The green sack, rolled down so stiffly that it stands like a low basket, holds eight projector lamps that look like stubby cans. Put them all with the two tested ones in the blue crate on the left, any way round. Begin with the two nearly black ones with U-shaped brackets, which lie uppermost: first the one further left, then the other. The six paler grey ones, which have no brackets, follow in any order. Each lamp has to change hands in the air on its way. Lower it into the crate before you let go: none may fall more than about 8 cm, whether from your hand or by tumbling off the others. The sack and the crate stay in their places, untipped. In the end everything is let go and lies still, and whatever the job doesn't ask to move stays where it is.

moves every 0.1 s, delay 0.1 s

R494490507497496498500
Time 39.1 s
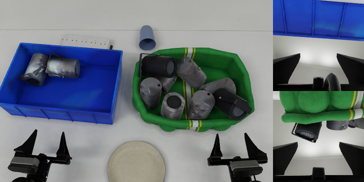C559 R574686323495498600400493494088 L430685323511495599401509511088

R489480514493492495500
R484472519493488493500
R481474521492486491500
R480480523491486491500
R479482524491486491500
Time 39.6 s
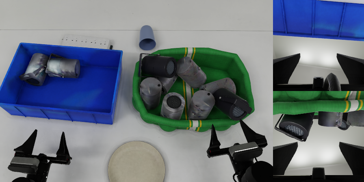C559 R567676333477515596403502476088 L430685323511495599401509511088

R478485526491486492500
R478486526491486492500
R478488527491487492500
R477490527492487492500
R477492528492487492500
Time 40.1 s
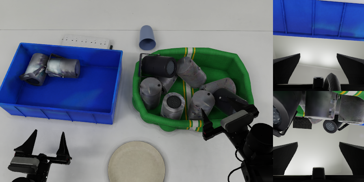C559 R557670344462530587410508458088 L430685323511495599401509511088

R477493528492487492500
R477495528492487492500
R477498528492487493500
R477500528492487493500
R477501528492486492500
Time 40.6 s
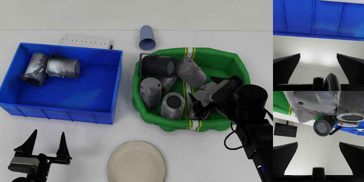C559 R547668358451546574421511440088 L430685323511495599401509511088

R477503528492485492500
R478505527492485492500
R485506516495490494500
R487508512495490494500
R487506514495490495500
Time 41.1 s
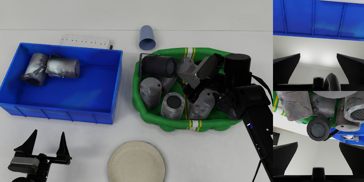C559 R539669369444558560434513426088 L430685323511495599401509511088

R487508516494489495500
R491508509495493496500
R492507506496494497500
R492506507497494497500
R493507508497494497500
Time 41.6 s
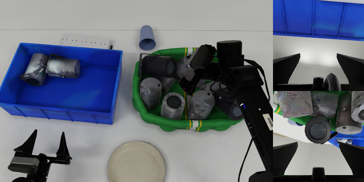C559 R535671375443565549444513418088 L430685323511495599401509511088

R494508506497494498500
R494507505497494498500
R494507506497495498500
R494507506497495498500
R494506504497496499500
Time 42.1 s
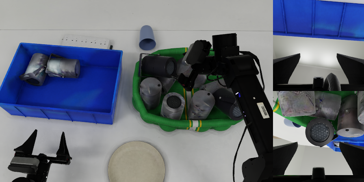C559 R534672378442569544450513415088 L430685323511495599401509511088

R495505501498497500500
R496504500
R497504500
R497504500
R497503500
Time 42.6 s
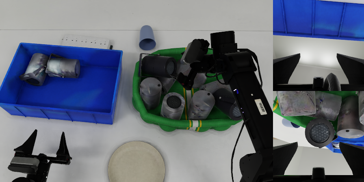C559 R533672378442569543452513413088 L430685323511495599401509511088

R498503500
R499502500
hold
hold
R497510504 L509494506500506503500
R494518507 L518487512500511505500
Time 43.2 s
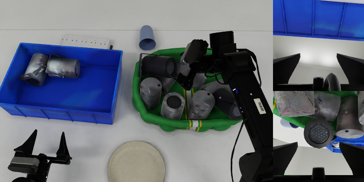C559 R532674378441569542452512413088 L431686324512497599401509512088

R488522511 L524480512502518508500
R485519514 L523476511504520509500
R486515514 L523479510504522510500
R489514512 L524480510504522510500
R492511510 L524481509503522510500
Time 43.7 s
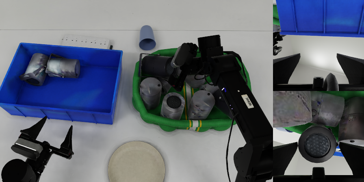C559 R526683382440569540454511412088 L439679330540501592408497540088

R493509509 L524481509503522510500
R497506506 L525483509503522510500
R500502504 L525484509503522510500
R502500503500502499460 L525486508503521510500
R502500503500502499460 L526488507502522510500
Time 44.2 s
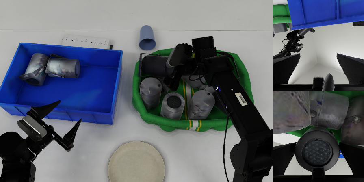C559 R524685384441569541453512412075 L450671337566507575427484566088

R501500502500502499460 L526490506501522510500
R501500502500502499460 L526491505501522510500
R501488497502501500460 L527492504501521510500
R500476492504500502490 L527493504501521510500
R496470481504496507490 L527494503500521510500
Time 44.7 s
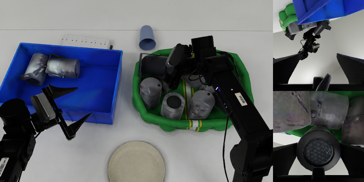C559 R524684383442570541452512413075 L461665342585517551455473585088

R491466474503491513490 L526496502500521509500
R486469469500489515490 L525497501500521508500
R484471467498489515490 L524497501500520508500
R483474463494489514490 L522496500500518507500
R482475461492489514490 L521496499500517507500
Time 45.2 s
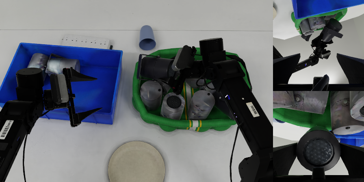C559 R521673372429561535458504409075 L472661346592530525485467593088

R482476459489490513490 L520496499500514505500
R484476462489491513490 L520496500499512504500
R486476465490492512490 L517496501499509503500
R488478469491493511490 L513497500499506502500
R490481473492494509490 L510499500498504501500
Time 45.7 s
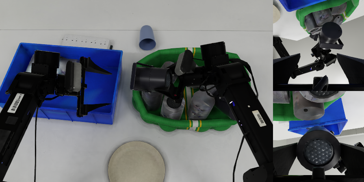C559 R515666356418554518468482407075 L481658348593536511503466594088

R493486482496496507490 L506500500
R494487484498497505490 L505501500
R494486485499497505490 L504501500
R493485485499497505490 L504500501
R494487487499497505490 L504500501
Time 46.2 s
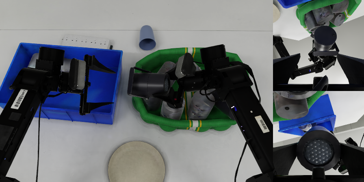C559 R513663350416552513470475408075 L482657348593536509504465594088

R494488488499496505490 L504500501
R495488488499496505490 L504500501
R495487487500497505490 L504501501
R495486487500497505490 L504501501
R495487491501497504490 L503501500
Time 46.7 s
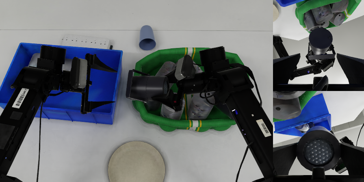C559 R512662347415552511471472409075 L483657349593536509505466594088

R496489494501497504490 L502501500
R497490495502497504490
R497490496502497504490 L502501500
R497490496502497504490 L502501500
R497490496502497504490
R498491497502498503490
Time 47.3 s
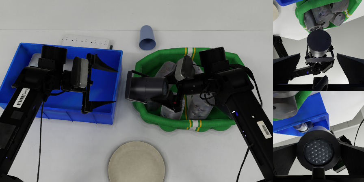C559 R511661345414550509473470408075 L484657349593537509505466594088

R499494498
R500497499
hold
hold
hold
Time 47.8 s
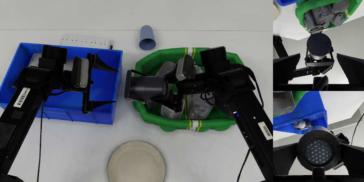C559 R511659345413549509474471408075 L484657349593537508505467594088

L498496503494503502500
L496493506489505504500
L503500503486506505500
L512507498485506505500
L524512495491504503500
L530516495496502502500
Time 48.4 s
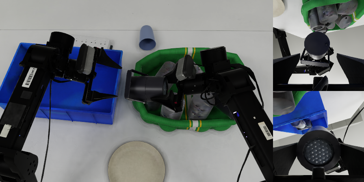C559 R511659345413548509474471408075 L488657351591542494514485598088

L530515498
L528512500
L521509501
L516508502
L508504502
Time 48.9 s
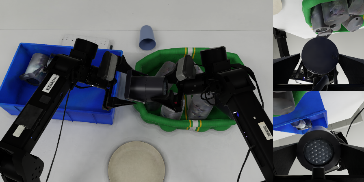C559 R511659345413549509474471408076 L501664349590542492515486598088

L502501502
L499500502501499501460
L499500502501499501460
L499500501501499501460
L499501501501499500460
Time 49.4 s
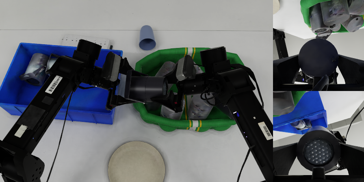C559 R511659345413548509475471408076 L502664349590542493515485598076

R500500501500500500514 L499501501501499500460
R500500501500500500514
R513494499500500500512 L488502507500497501490
R526493497 L478499510499495498490
R534492494498503496500 L471502514498489497490
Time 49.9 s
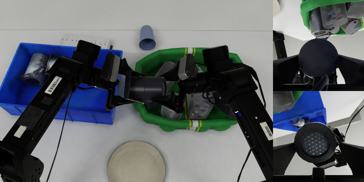C559 R515656345412547510475473407088 L498666351590544496511487599076

R535494492497504494500 L470503517497483497490
R532501492496507489500 L476500516497481496490
R531508494495511484500 L480499515497481496490
R532513494495514481500 L480500516496480496490
R536514495495515482500 L479501517496479496490
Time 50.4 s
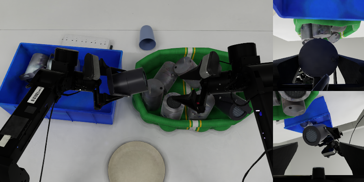C559 R530654343422559519460476412088 L484671357587544520480495598076

R538514495495515483500 L479501517496479496490
R540515496495514483500 L480500517496479496490
R540514495495513484500 L481500517496479496490
R540513495495513484500 L481501517496479497490
R538513495495512485500 L482502517496479497490
